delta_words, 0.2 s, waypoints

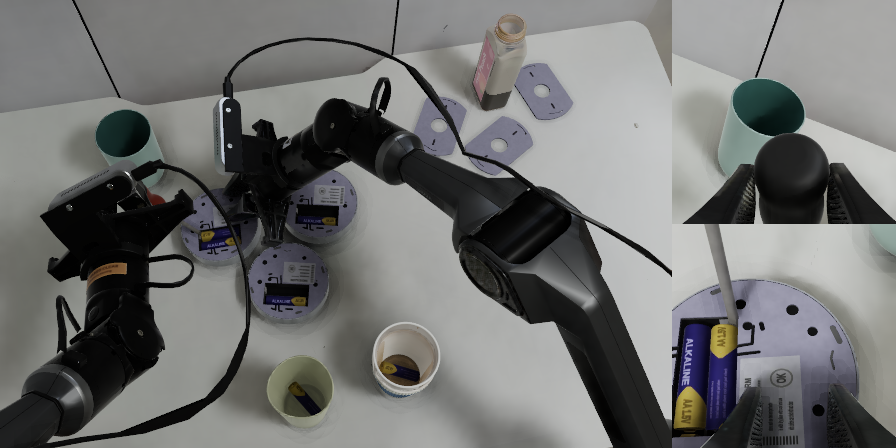R -132 890 411, -66 75 -5, -10 -2 99, 26. L -234 742 355, -19 41 89, 88 -33 33, 29. Camera 941, 0 92 39, 100 0 0

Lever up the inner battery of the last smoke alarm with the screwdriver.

R right 5 down 5 away 2 tipright 2 open 1 L left 16 up 1 tipaway 2 tipright 7 close 19
